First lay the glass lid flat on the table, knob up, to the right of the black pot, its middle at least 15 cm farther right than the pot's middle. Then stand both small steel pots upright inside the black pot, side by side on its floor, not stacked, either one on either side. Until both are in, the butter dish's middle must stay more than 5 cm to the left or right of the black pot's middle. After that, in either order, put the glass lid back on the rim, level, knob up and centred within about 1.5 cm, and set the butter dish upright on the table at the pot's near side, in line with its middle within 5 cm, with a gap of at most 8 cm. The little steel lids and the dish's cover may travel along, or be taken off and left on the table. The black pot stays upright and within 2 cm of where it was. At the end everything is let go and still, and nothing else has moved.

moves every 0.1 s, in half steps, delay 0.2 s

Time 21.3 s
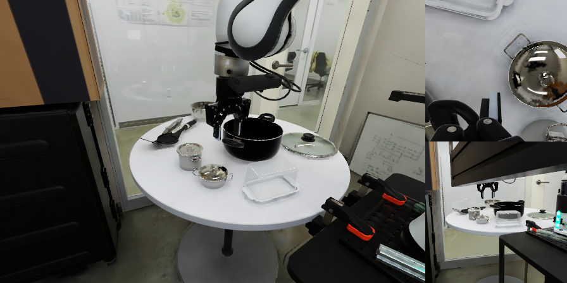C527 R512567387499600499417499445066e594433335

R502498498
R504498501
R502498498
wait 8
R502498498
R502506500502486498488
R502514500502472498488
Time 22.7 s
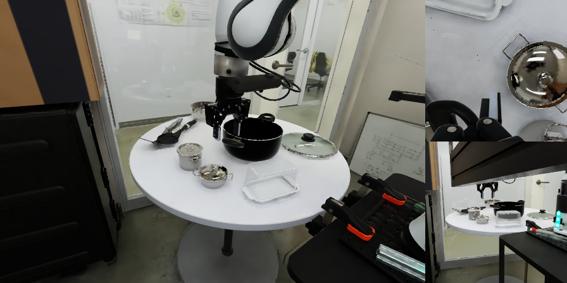C527 R512567387499600499417499445066e594433335

R511532496503444496491
R518548491503424496500
R522572491505408497500
R519590493506400499500
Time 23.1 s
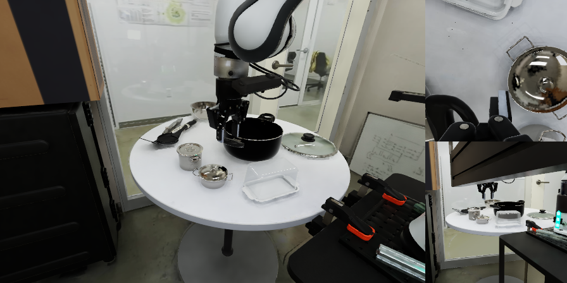C527 R513568386502600501426502433054e594433336

R515626496504412501500
R509652497504426503500
R500654502501452504500
R493644505499472504500
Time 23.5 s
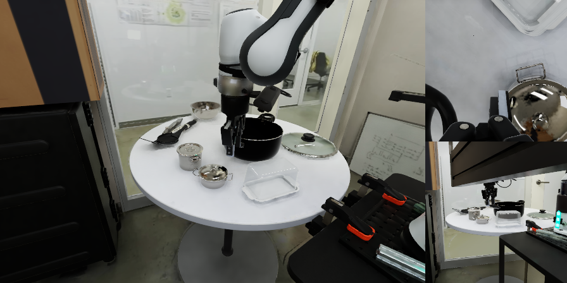C527 R517579384504600505463506407054e591436339

R486614512499484504500
R479588515499490504500
R475556516501494504500
R475534516501494504500
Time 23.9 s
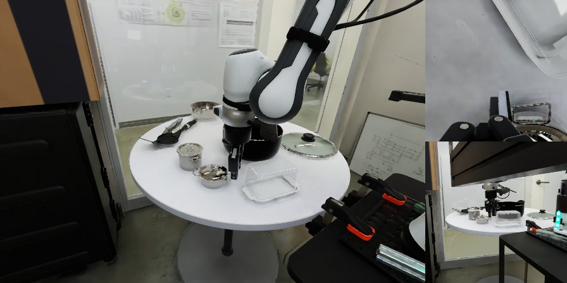C527 R519597382503600505476505403054e582443347

R479520515504496503500
R482514513504496503500
R484514512504496503500
R486516512
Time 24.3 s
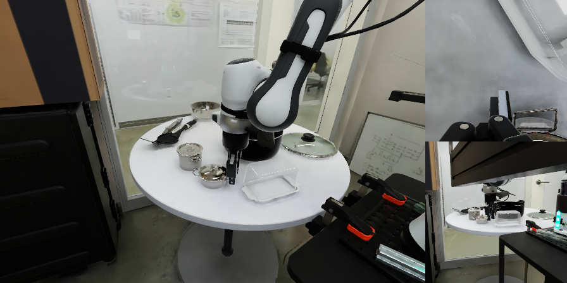C527 R518601383503600504477505403054e579446349

R488516510
R493514507
R495508505
R498502502
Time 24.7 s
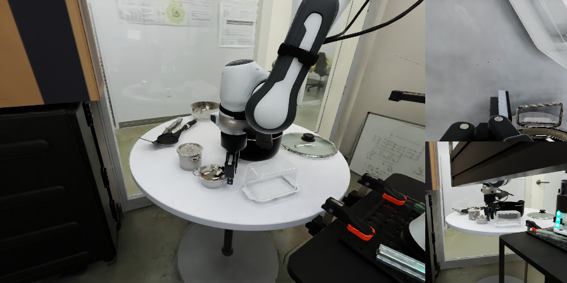C527 R517602384502600506478506403054e578447349

hold
R500496500
R502496498
R502496498
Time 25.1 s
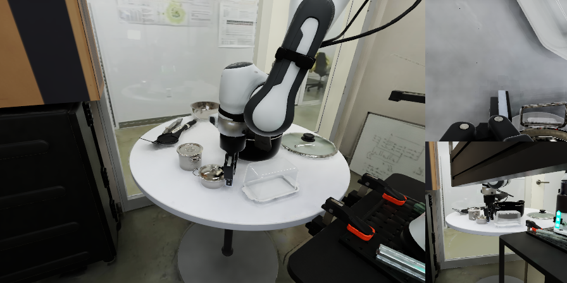C527 R516603385501600506478506403054e577448349

R502496498
R502496498
R502496498
R502496498
R502496498
R502496498
R502496498
R502496498
R502496498
R502496498
R502498498
R505498497
R505500497
R505500497
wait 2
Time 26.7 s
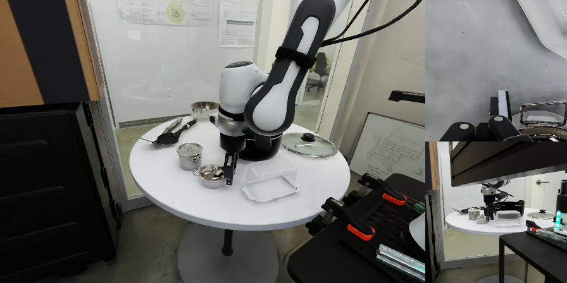C527 R516603385501600506478506403054e577448349

hold
hold
R500500500498500500460
R502500500498500500460
R502500500498500500460
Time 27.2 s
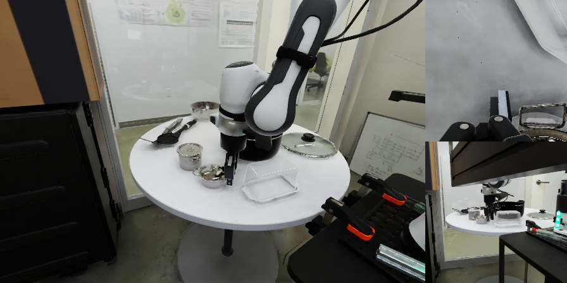C527 R516603384502600506478506403052e577448349

R502500500498500500460
R500500500498500500465
R500500498498500500465
R505474497500500500465
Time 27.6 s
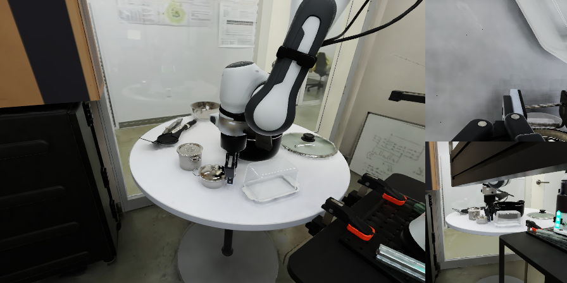C527 R517603385501600506479506402035e577447349

R507450493
R507398493
R505352493
R510318502500500500490
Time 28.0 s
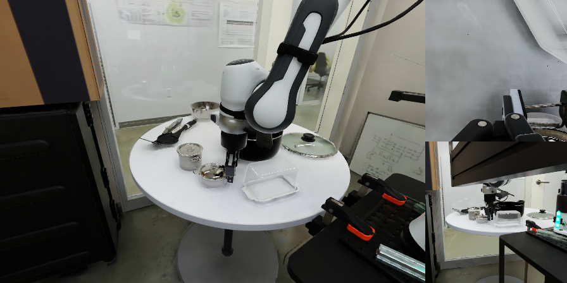C527 R517600384501600505479505402035e580445348

R515302508
R547342552500492500490
R573390590500486500490
R594448628500482502490
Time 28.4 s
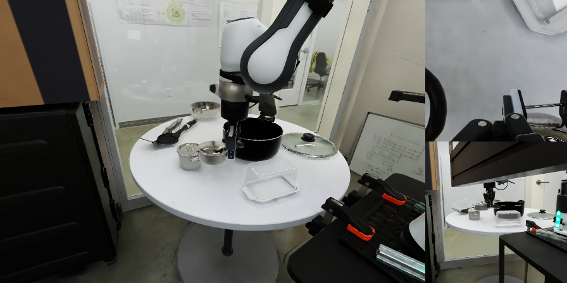C527 R516577385501600504479504402035e591436340

R601490649498482502490
R601512657498480500490
R593518658498480500490
R581518658498480500490
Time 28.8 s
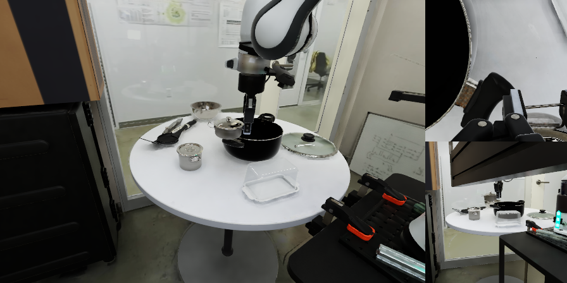C527 R531566402500600504487504401035e601431337

R573518659496480501490
R556518638496482499490
R544518620498484500490
R518518582498490500490
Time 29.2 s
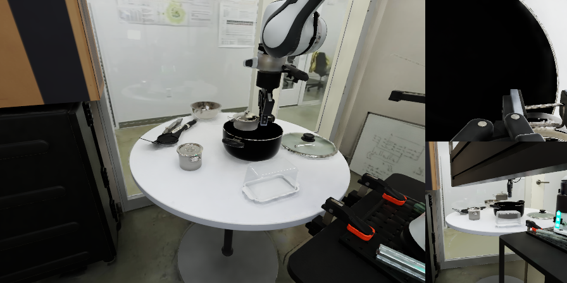C527 R547567423500600503497503400035e603433343

R498514550
R488512528
R485508520
R485508518
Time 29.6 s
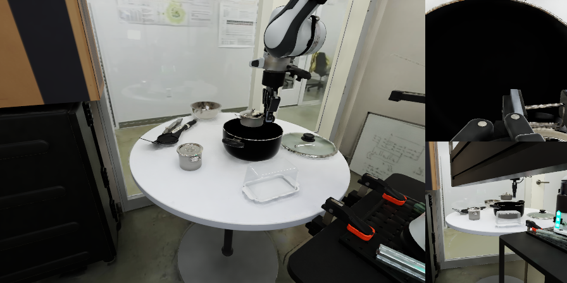C527 R552568433500600502503502400035e603435349

R485506516
R488508514
R490508511
R497506508
